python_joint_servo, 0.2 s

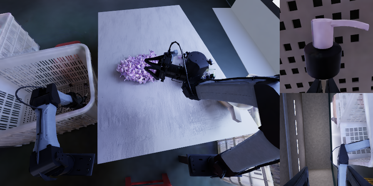R joints 21 107 49 57 -49 90, 387 -28 200, 35 94 -1, -2 0 -100, 45. L joints 27 186 107 -6 0 18, 366 498 -373, 8 4 -100, 16 -99 -3, 7. Camera 52 4 572, 46 0 -89, 1 -100 0
right.servo_j([0.365, 1.860, 0.852, 0.989, -0.852, 1.577])
right.gripper.move(0.045)
left.servo_j([0.473, 3.251, 1.875, -0.109, 0.001, 0.318])
left.gripper.move(0.007)

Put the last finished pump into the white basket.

right.gripper.move(0.046)
left.servo_j([0.474, 3.264, 1.861, -0.112, 0.002, 0.302])
left.gripper.move(0.000)
